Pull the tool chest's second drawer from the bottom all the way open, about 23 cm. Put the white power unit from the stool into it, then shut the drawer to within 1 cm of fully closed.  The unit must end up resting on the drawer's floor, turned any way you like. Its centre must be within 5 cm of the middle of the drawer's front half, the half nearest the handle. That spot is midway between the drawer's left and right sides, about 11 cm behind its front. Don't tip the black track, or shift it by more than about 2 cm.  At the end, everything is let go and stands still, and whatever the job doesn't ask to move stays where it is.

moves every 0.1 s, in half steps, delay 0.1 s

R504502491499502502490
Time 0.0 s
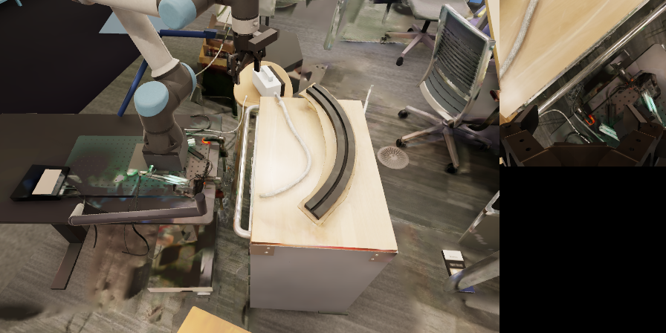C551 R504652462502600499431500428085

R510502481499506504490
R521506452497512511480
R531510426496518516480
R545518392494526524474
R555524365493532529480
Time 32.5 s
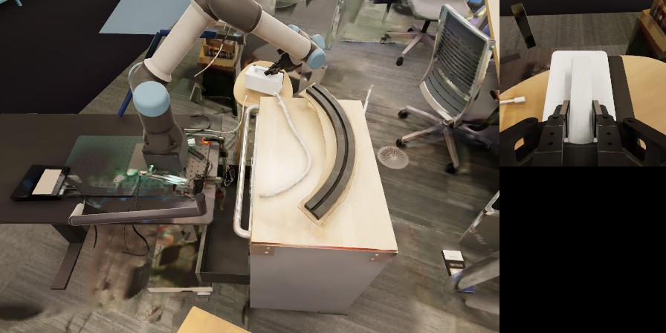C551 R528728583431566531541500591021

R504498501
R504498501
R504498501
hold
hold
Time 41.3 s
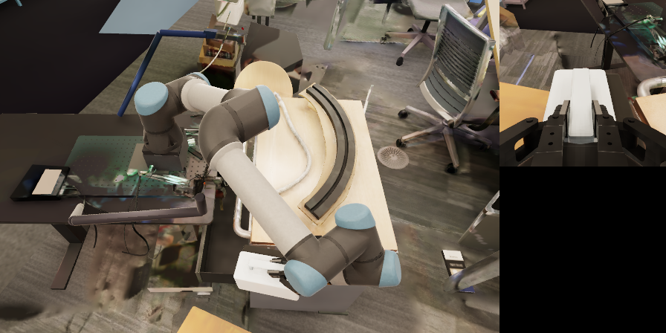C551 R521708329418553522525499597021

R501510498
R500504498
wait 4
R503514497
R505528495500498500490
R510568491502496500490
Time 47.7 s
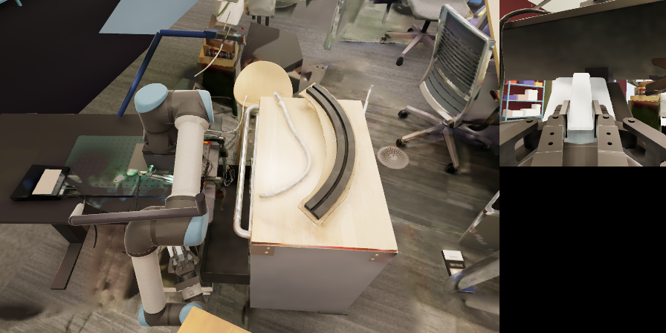C551 R432798388465465587593496536021

hold
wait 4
R513502503498502500490
R524502506498504500490
R557502515494512501490
R588502522495520503490
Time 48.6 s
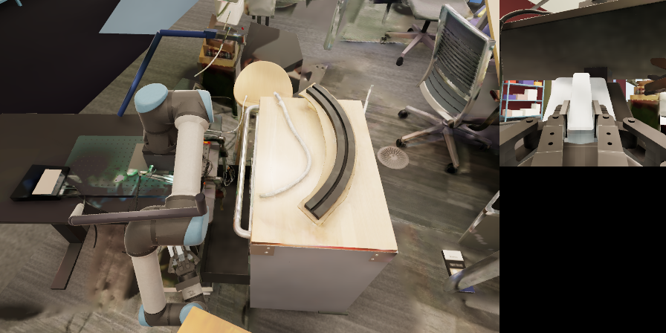C551 R433798388465465587593496536021

R625506531491528504490
R653510536488534503490
R665526544484536500490
R671540548477536499490
R658568556470530497490
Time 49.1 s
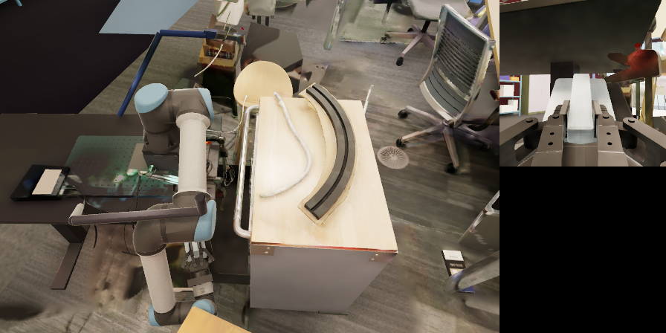C551 R449799392477469592597499524021

R645590563464524495490
R625610574459516494490
R609622582457510492490
R583614601459502492490
R562604619465496492490
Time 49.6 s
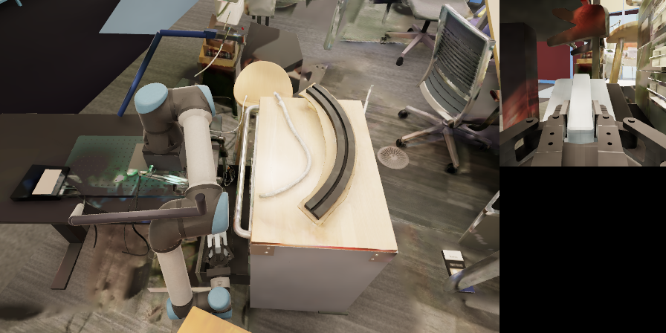C551 R472813403490488599599500511021

R542586630469492493490
R528570637474492494490
R518566632472496497490
R514568624470502497490
R509560613472502497490
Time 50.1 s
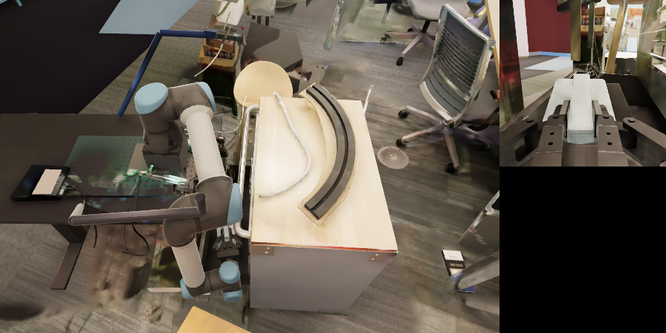C551 R479826421487505599599499513021

R507552603475502498490
R503542594479502499490
R501532586484502500490
R498528575487506499490
R496524567490508500490
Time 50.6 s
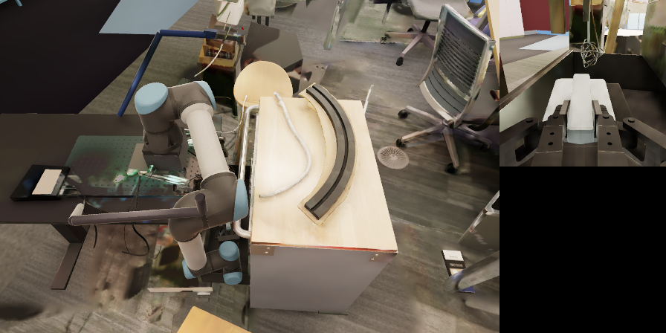C551 R479834437488517598599499512021

R495520555492514500490
R496518548494516499490
R495526538492514500490
R497534530489512499490
R497536521487508499490
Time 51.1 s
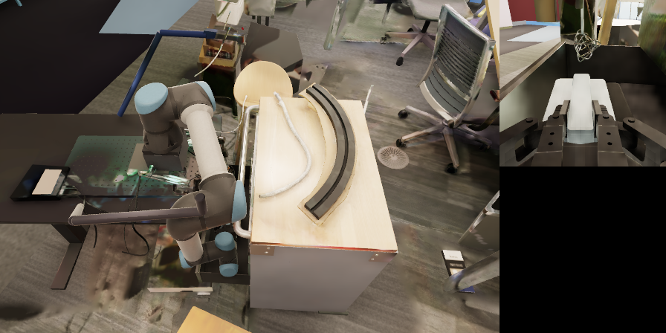C551 R479837443494523597600500506021

R498538515487504499490
R499532513490502500490
R499526511492502500490
R499518511
R499512511
